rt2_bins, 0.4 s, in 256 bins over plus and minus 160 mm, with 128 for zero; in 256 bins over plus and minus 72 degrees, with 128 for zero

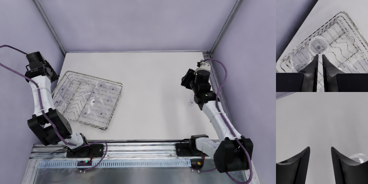R 349 -274 205, 90 1 -44, -13 -95 -28, 43. L 346 474 234, 59 35 -73, 57 -82 7, 6. Camera -177 5 960, 51 0 -86, -1 -100 -1

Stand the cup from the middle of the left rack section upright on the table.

0 128 128 128 128 128 128 131 131 133 93 120 143 137 24
